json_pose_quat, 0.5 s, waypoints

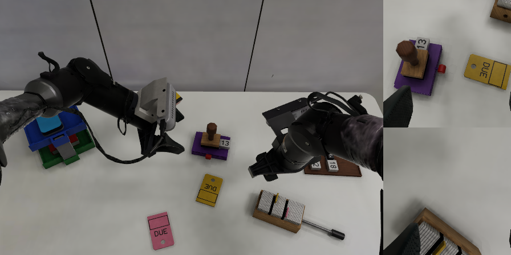R 318 -176 116, 26 -4 -96, 32 -94 13, 66. L 373 41 164, 0 -71 -71, -100 0 0, 74. Camera -2 20 688, 59 -1 -80, -2 -100 0
{"right": {"position": [0.318, -0.176, 0.116], "rotation": [0.044, 0.976, 0.170, 0.128], "gripper": 0.066}, "left": {"position": [0.373, 0.041, 0.164], "rotation": [0.270, 0.654, -0.652, 0.272], "gripper": 0.074}}

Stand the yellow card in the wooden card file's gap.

{"right": {"position": [0.289, -0.038, 0.071], "rotation": [0.051, 0.964, -0.126, 0.228]}, "left": {"position": [0.369, 0.042, 0.164], "rotation": [0.272, 0.652, -0.655, 0.268], "gripper": 0.075}}
